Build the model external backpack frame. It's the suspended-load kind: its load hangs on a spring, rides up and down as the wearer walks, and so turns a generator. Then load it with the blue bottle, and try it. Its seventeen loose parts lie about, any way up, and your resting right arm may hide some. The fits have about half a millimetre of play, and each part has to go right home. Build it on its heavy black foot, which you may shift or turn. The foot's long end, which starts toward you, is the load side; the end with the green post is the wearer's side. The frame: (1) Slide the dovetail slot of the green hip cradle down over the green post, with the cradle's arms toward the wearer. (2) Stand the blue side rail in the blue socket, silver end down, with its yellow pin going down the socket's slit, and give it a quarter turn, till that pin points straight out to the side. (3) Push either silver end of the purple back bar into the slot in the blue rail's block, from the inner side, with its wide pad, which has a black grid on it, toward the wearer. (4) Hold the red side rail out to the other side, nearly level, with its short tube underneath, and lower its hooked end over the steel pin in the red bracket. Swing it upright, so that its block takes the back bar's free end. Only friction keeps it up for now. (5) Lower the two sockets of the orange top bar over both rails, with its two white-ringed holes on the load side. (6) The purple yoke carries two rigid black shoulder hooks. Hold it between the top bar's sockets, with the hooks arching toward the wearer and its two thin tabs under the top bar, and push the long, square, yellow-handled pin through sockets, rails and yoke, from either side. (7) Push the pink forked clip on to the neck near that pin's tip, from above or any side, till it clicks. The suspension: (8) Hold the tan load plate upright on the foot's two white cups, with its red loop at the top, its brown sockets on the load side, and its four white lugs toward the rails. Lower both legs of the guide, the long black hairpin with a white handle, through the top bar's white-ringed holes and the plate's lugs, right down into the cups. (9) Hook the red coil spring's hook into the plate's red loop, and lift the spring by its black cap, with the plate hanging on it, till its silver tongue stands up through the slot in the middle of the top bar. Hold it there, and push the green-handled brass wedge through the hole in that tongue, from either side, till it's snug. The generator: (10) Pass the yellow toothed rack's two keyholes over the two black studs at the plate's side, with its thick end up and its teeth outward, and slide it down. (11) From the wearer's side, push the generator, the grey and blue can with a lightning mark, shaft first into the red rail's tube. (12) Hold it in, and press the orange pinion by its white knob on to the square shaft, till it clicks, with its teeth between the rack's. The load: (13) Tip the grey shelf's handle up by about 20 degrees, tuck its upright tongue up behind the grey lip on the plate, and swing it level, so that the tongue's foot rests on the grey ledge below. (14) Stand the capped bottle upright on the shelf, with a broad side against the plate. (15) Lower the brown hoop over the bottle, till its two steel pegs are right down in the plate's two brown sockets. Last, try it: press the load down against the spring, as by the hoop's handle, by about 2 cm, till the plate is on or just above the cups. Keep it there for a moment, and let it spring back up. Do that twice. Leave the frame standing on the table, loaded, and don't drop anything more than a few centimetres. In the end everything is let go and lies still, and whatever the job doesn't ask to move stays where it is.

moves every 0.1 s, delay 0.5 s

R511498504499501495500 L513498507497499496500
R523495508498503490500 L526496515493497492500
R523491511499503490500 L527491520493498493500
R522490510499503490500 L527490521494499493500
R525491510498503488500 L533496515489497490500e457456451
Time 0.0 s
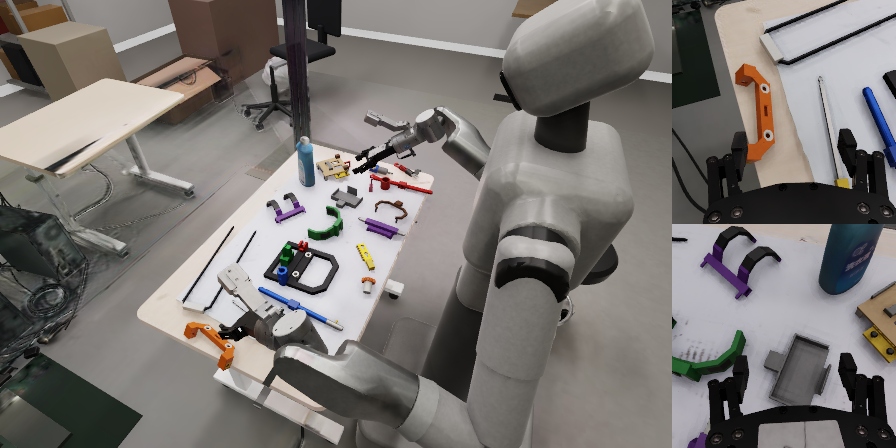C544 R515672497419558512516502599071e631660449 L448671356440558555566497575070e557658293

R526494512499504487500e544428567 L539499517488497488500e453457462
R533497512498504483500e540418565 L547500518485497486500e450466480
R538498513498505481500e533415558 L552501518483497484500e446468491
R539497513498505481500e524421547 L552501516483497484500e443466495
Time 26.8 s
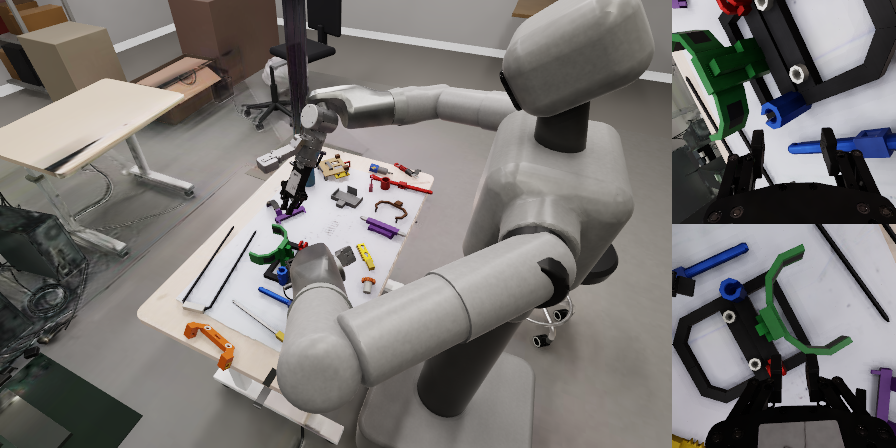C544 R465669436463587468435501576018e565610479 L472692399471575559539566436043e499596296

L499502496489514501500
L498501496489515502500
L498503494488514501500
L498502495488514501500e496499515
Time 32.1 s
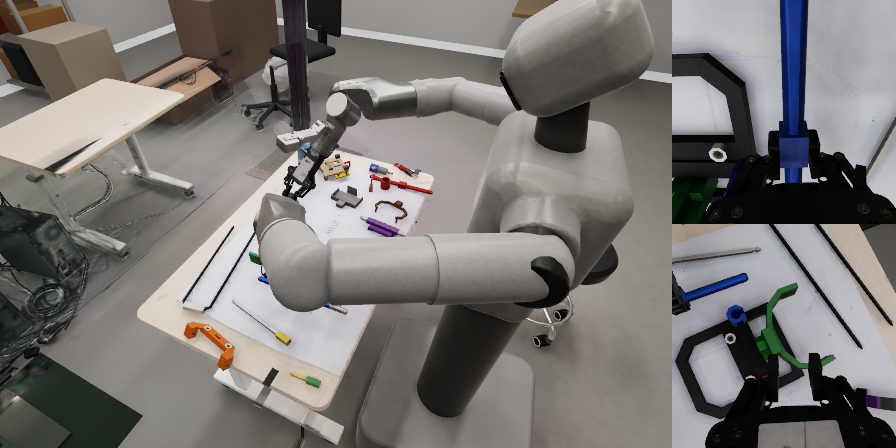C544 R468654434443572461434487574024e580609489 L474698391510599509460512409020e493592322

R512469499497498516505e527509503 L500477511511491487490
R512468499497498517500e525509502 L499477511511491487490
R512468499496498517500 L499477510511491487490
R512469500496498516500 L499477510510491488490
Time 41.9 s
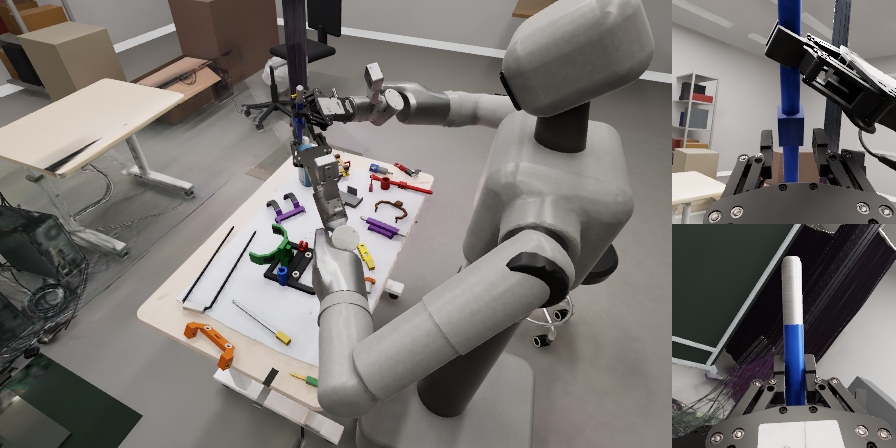C544 R478588423424472441465441573014e600621492 L482604432465440573593487534030e508633306

L503505494
L502504495
L501502497
L500502499
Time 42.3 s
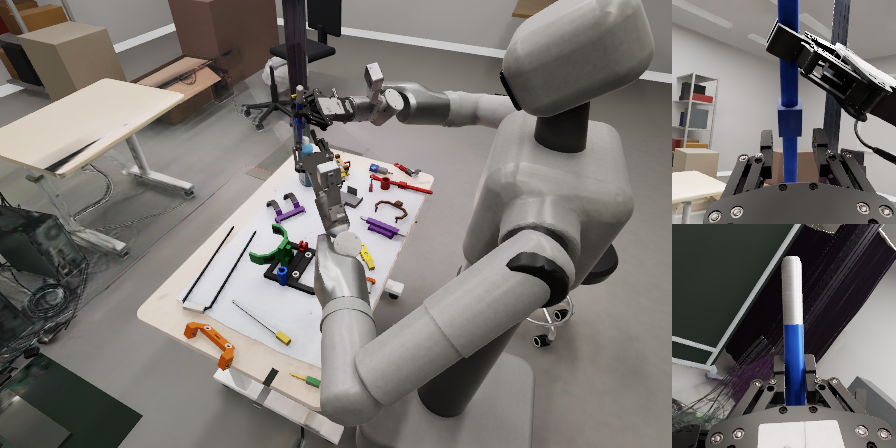C544 R478588423424472441465441573014e600621492 L483606430465440573593487534030e509634304

hold
hold
R499507499505500500490 L497515493496501497500
R497514497511500500490 L494528487491502493500
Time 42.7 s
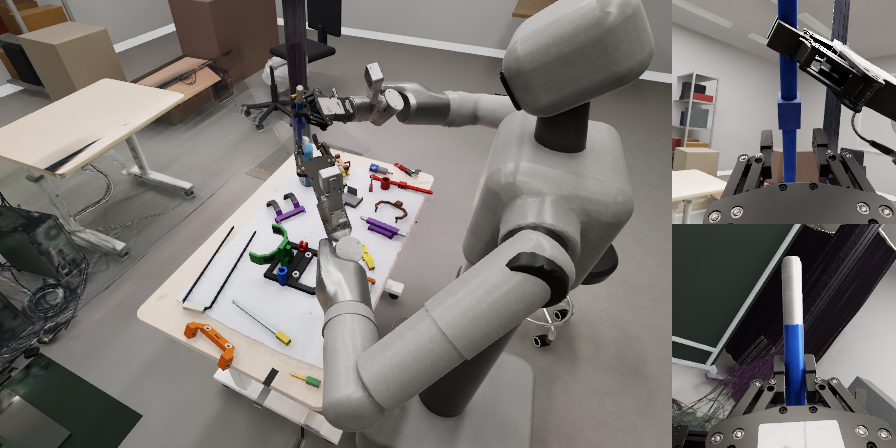C544 R478588423424472441465441573014e600621492 L484608428465441573593487534030e510634302

R496517498513501499490 L493533484489502493500
R496517498512501499490 L495532485490502493500
R496517498512501500490 L494534484490502492500
R496518498513501500490 L494533484490502493500
R496517497513501500490 L493533484490502493500e510493479
R496517497512501500490 L494534484490502492500e511494480
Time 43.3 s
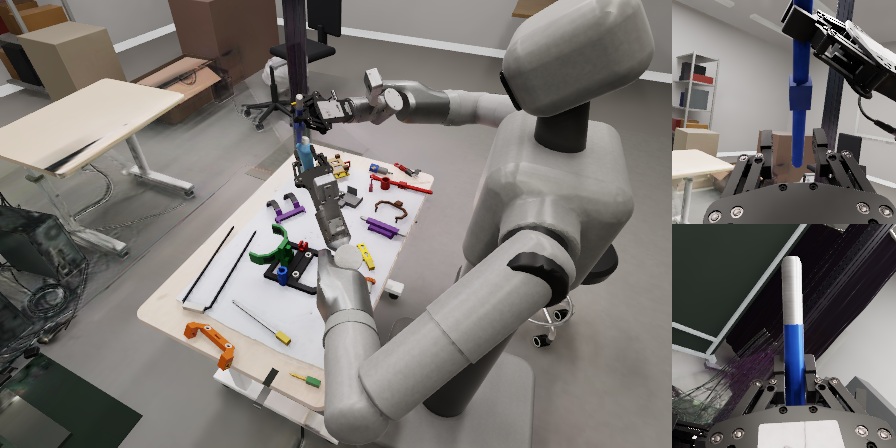C544 R478591422424478438465434567014e600620492 L482615425463448577593483533030e510631297

R496517497512501499490 L493532484490502493500
R496517497512501499490 L493531484490502493500
R497516496512500500490 L493533484490502493500
R497517495513500500490 L494533484490502493500
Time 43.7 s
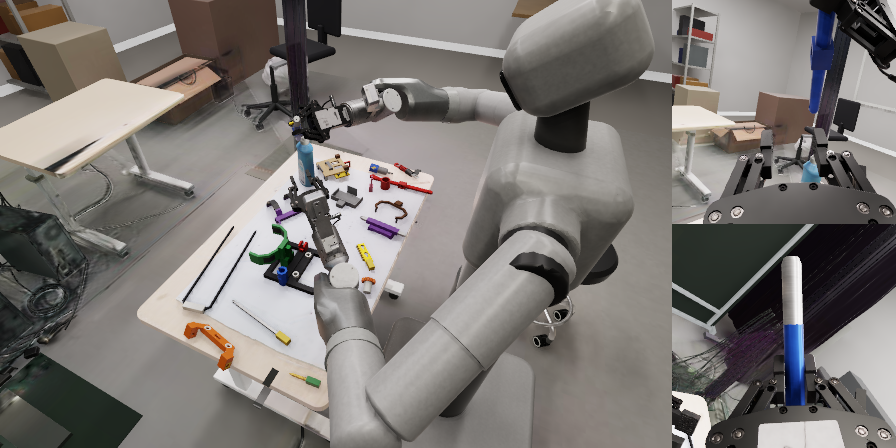C544 R476598421424489436466423554014e599618493 L480628419461464585592478533030e513627288

R496516496513501499490 L492533483490502493500
R496515495512500499490e494501498 L492533483490502493500
R497515494512500500490e493502498 L491532483490501493500
R497516495512500500490 L492533484490501493500
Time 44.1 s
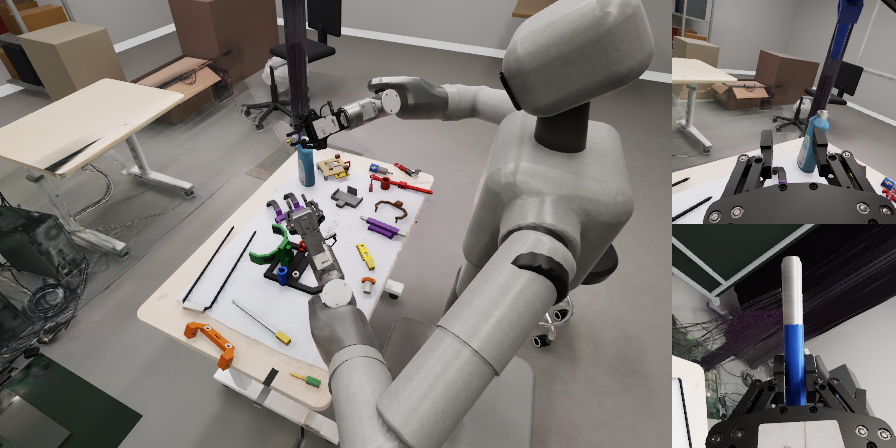C544 R475605420423501437466415540014e598616493 L477641413461480590590472533030e516624282

R498517495512500500490 L492533483489502493500e506497493
R497515494512500500490 L492532483490502493500e506498493
R497516494512500500490 L491531483491501493500
R497516493512500500490 L492533483490502492500
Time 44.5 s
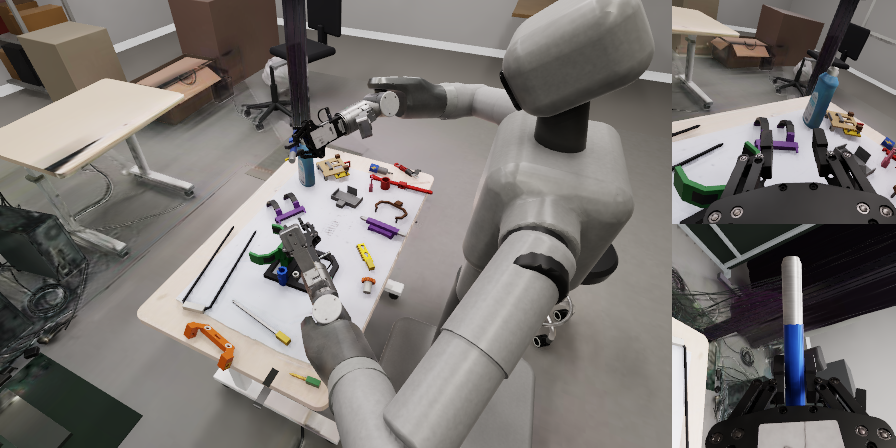C544 R473612419422514439466409523014e596615493 L475655407463497593588467534030e518620278

R498516494512500499490 L492532483490502492500
R498515493512500500490 L490531483490501493500
R497515494513500500490 L491532483490502493500
R498517493513500500490 L492532484490502493500
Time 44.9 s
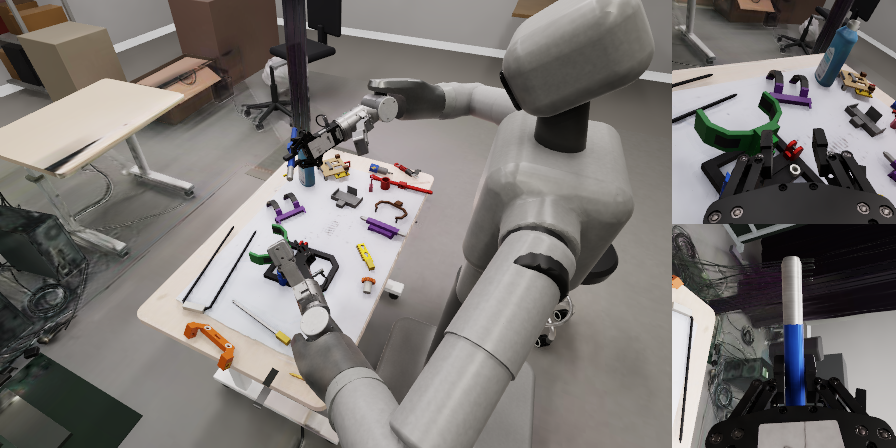C544 R472619419421524443466406507014e594614493 L472669401466514593585463537030e519618275

R497515494512500500490 L492531485490502493500
R498516493512500499490 L493531486491502493500
R497515494512500500490 L492531485491502493500e498508506
R497519493515500500490 L496518492494501496500e500507503
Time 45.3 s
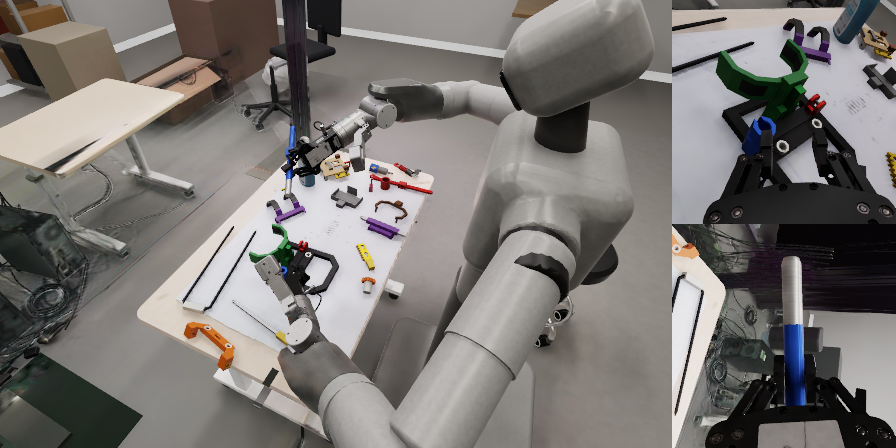C544 R471626418421534449466407490014e590613492 L469682394472531591582459540030e519618275

R496523493518500500490 L497504498
R496524491518500500490e480501490
R496524492518500500490e479501489
R496525491518500499490
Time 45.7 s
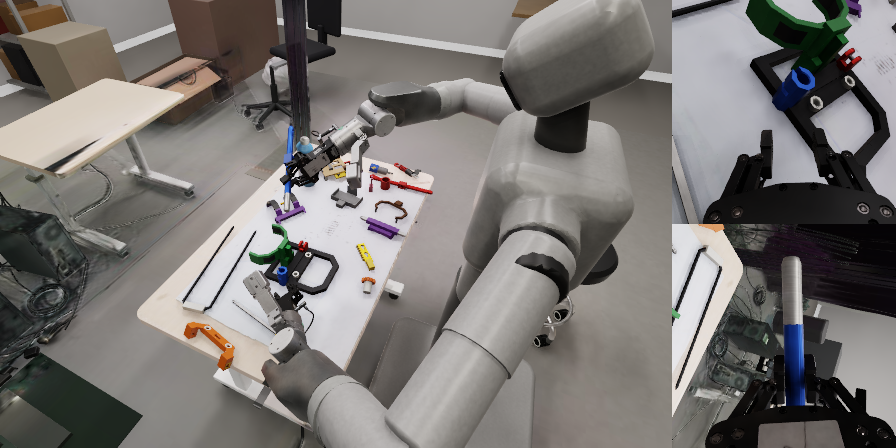C544 R469632417421543457465410473014e586611491 L467696387479546586579456543030e518618277

R496525493519501499490
R495523493519501500490
R495524492518500500490
R495524492518500499490
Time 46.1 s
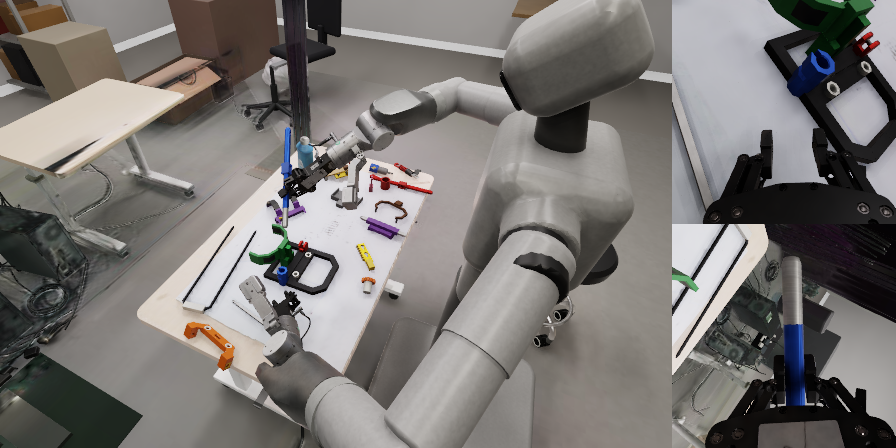C544 R467641415420552471465420452014e579610488 L466699386480550584578456545031e518620277

R496525493519500499490
R495524493519500500490
R495524493519500500490
R495524493519501500490
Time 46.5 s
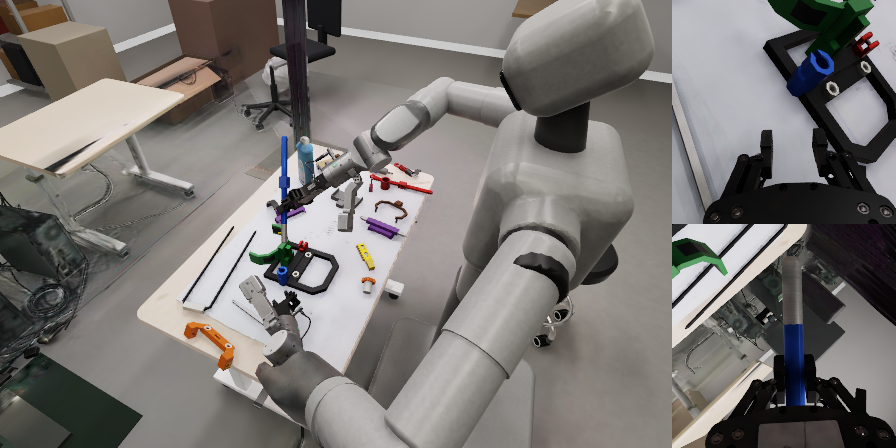C544 R465651414420558488464436433014e570608483 L466699386480550584578456544031e518620277

R495524493519501500490
R497515494511500500490
R497513495509500500490
R496514498512500500490
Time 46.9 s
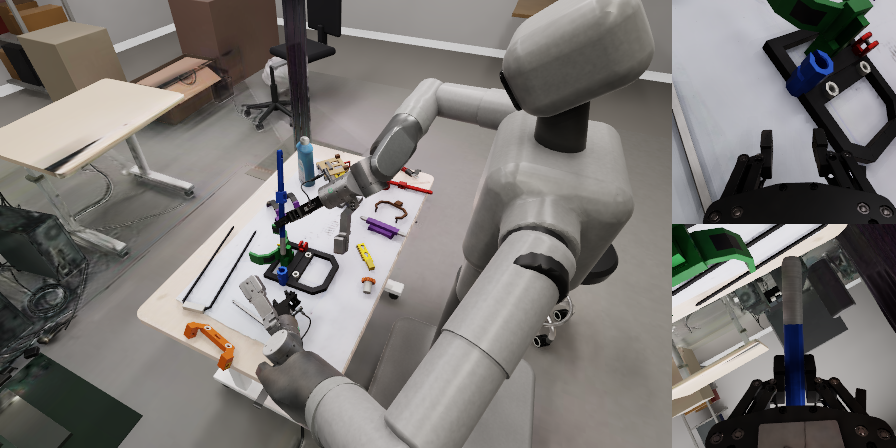C544 R464661413420560505462457418014e560607474 L466699386480550584578456544031e518620277

R498515494512500499490
R499509496507500500490
R499508496505500500490
R498509498506500500490e493497486
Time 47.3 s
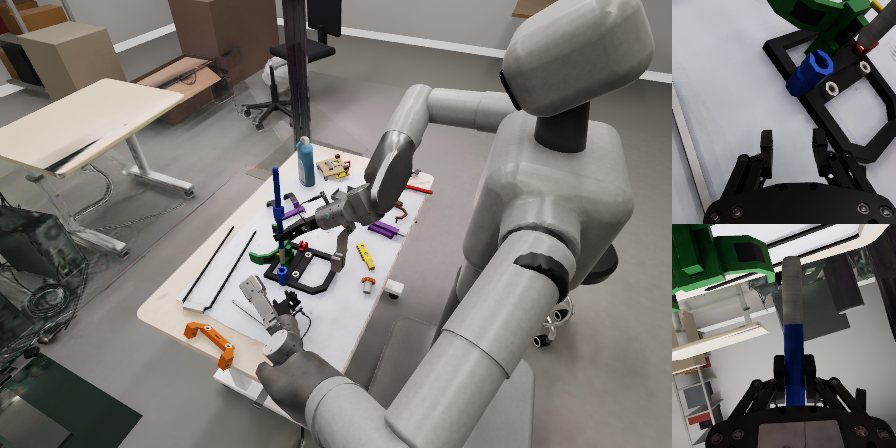C544 R462669411420558519461475411014e552607464 L466699386480550584578456544031e518620277

R499509496506500500490e493497486
R498505498506500501490
R498505498505500500490
R499507497505500500490
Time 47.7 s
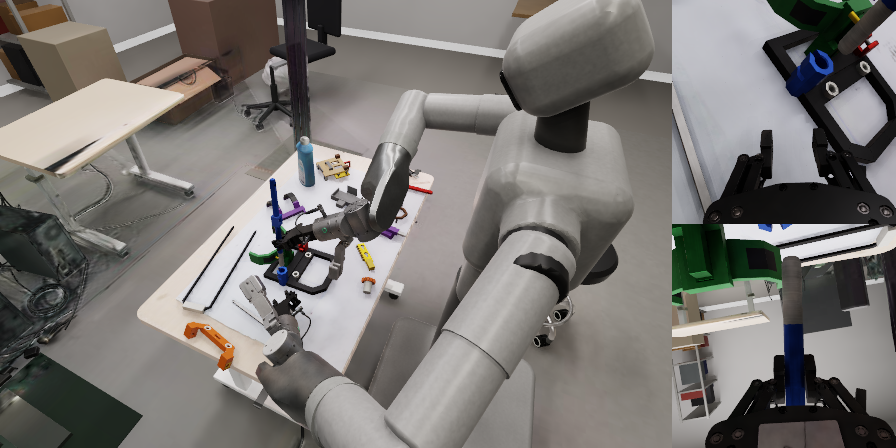C544 R461673410421555527460487409014e548607457 L466699386480550584578456544031e518620277

R499507497505500500490
R500505497
R500502498
hold
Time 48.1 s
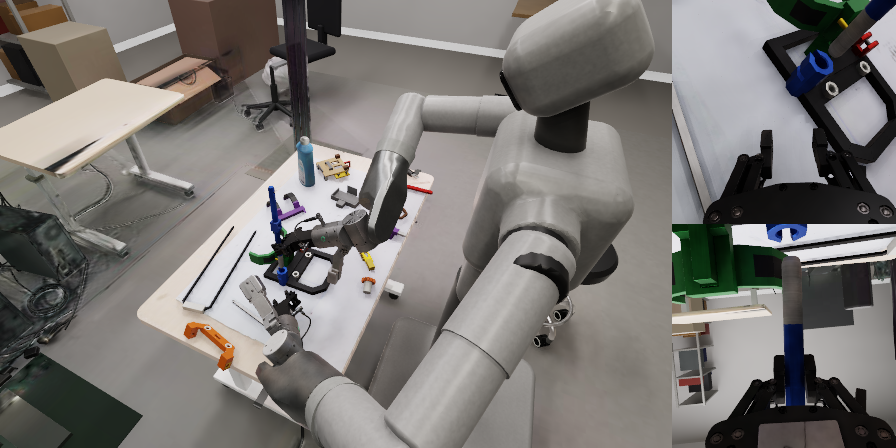C544 R460676410421552531460495409014e546607453 L466699386480550584578456544031e518620277

hold
hold
hold
hold
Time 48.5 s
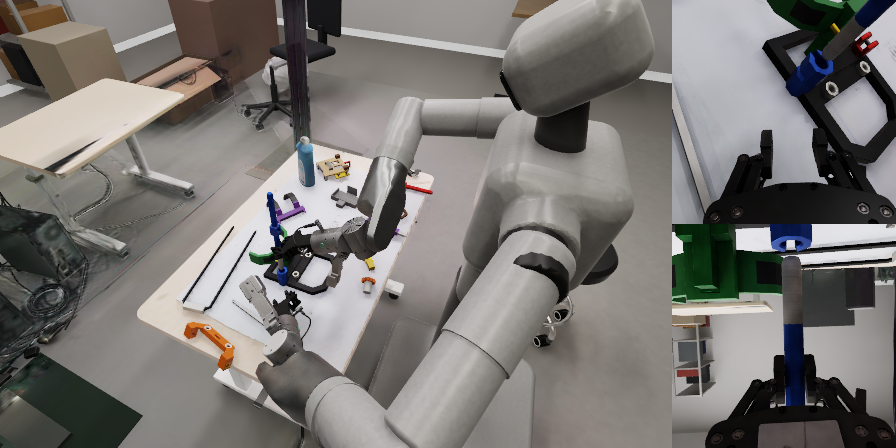C544 R460678409421551534460499408014e545608449 L466699386480550584578456544031e518620277

R500503500
R501505500
R501505500
R500502499
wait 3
R500502500
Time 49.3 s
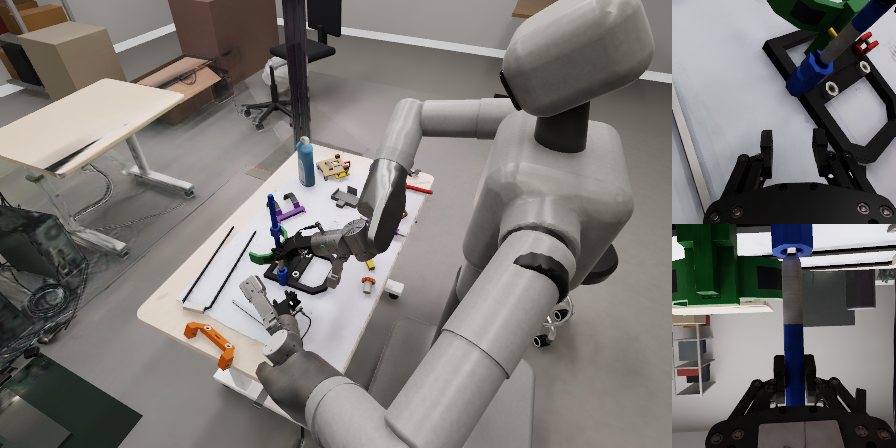C544 R460679409421551535460500408014e545608449 L466699386480550584578456544031e518620277

R500503500
R500504500
R500504500
R500504500
R500504500
R500503500
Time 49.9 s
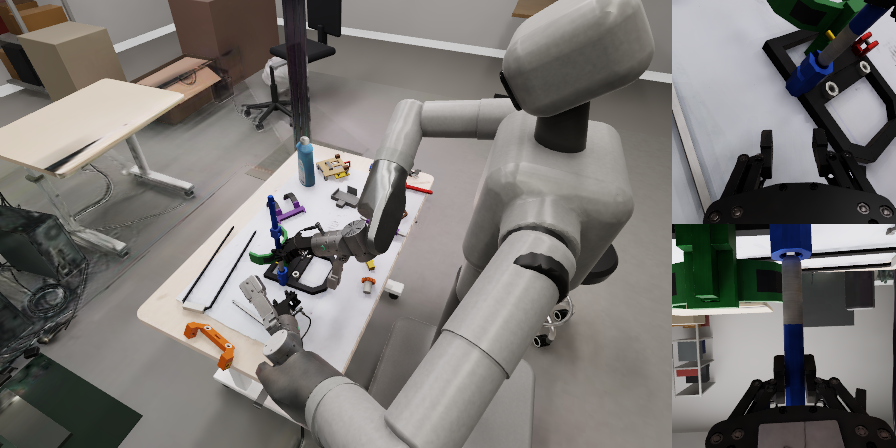C544 R460680409421551534460499408014e545609449 L466699386480550584578456544031e518620277

hold
hold
hold
R500505500
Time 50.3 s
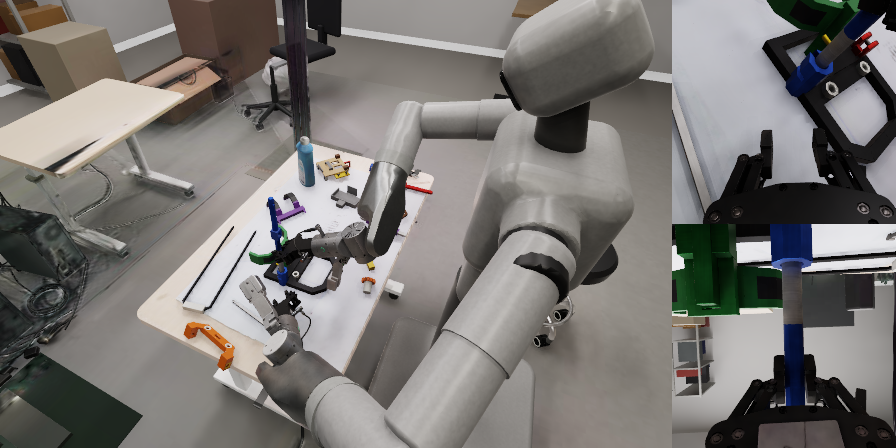C544 R460681409421551534460499408014e545610449 L466699386480550584578456544031e518620277

R500509500
R500509500
R500507500
R500506500
R500505500
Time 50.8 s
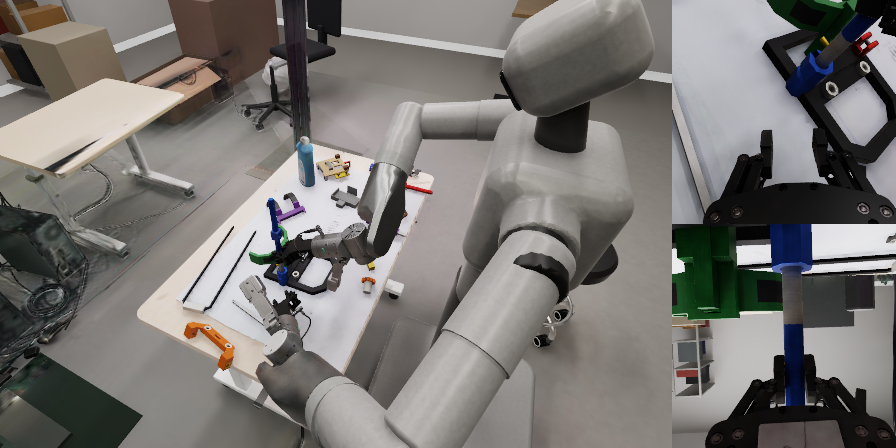C544 R460682409421551534460499408014e545610448 L466699386480550584578456544031e518620277

R500504500e503509502
R500504500e504510503
R501505500
R501505500
